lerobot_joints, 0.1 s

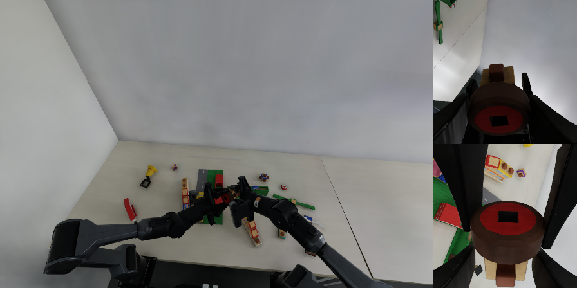R joints 41 63 -52 9 34 -89, 234 -64 294, 54 55 -63, 58 30 76, 50. L joints -64 76 -40 -35 -23 -93, 217 -33 299, 58 -79 -20, 50 15 85, 51. Camera -93 -7 906, 69 4 -72, 10 -99 3
{"right_j1.pos": 41.4, "right_j2.pos": 63.2, "right_j3.pos": -52.1, "right_j4.pos": 9.1, "right_j5.pos": 33.6, "right_j6.pos": -89.4, "right_grip.pos": 50, "left_j1.pos": -63.9, "left_j2.pos": 75.8, "left_j3.pos": -40.2, "left_j4.pos": -34.9, "left_j5.pos": -23.1, "left_j6.pos": -93.1, "left_grip.pos": 51}

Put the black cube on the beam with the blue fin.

{"right_j1.pos": 41.7, "right_j2.pos": 63.5, "right_j3.pos": -51.4, "right_j4.pos": 9.2, "right_j5.pos": 31.9, "right_j6.pos": -89.4, "right_grip.pos": 10, "left_j1.pos": -63.9, "left_j2.pos": 75.8, "left_j3.pos": -40.2, "left_j4.pos": -34.9, "left_j5.pos": -23.1, "left_j6.pos": -93.1, "left_grip.pos": 10}
